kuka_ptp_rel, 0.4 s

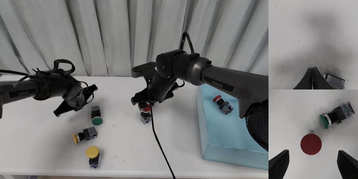R joints 27 121 -97 1 51 -1, 444 -72 110, 31 16 -94, 45 -89 0, 70. L joints -19 122 -83 24 33 -78, 483 185 57, 48 9 -87, 59 -77 24, 0. Camera 4 -11 556, 75 -1 -66, -1 -100 1

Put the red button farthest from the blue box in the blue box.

R: PTP_REL {A1 0.28, A2 2.21, A3 -0.42, A4 0.28, A5 -1.98, A6 -0.29}
R: GRIP(70.4)
